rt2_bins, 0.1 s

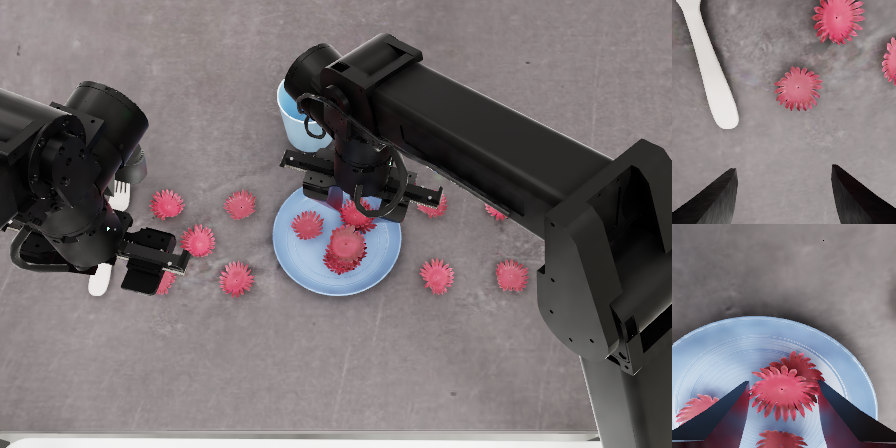R 333 -34 29, -1 -1 -100, -30 -95 1, 39. L 229 211 94, -1 0 -100, -25 -97 0, 54. Camera -5 6 730, 42 -2 -91, 0 -100 2

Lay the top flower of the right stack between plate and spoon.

0 128 126 127 128 130 126 164 128 128 128 128 128 128 99
